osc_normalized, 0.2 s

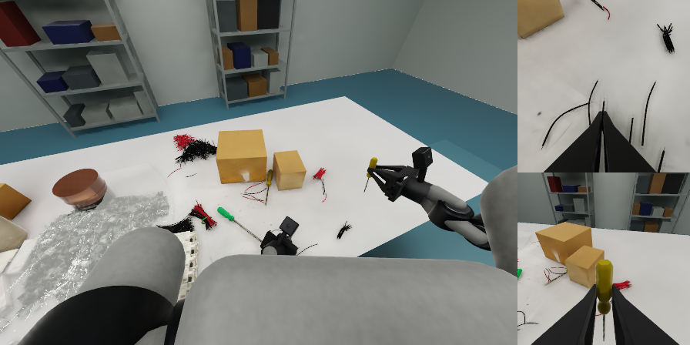R 446 -277 246, 80 57 -18, 58 -81 0, 17. L 324 -43 27, 62 -52 -59, -64 -77 1, 2. Base. Camera 61 58 631, 69 1 -73, 2 -100 1

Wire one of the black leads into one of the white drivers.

[0.000, 0.000, 0.000, 0.000, 0.000, 0.000, 1.00, 0.019, -0.024, -0.049, 0.002, -0.005, 0.003, 1.00, 0.000, 0.000, 0.000]
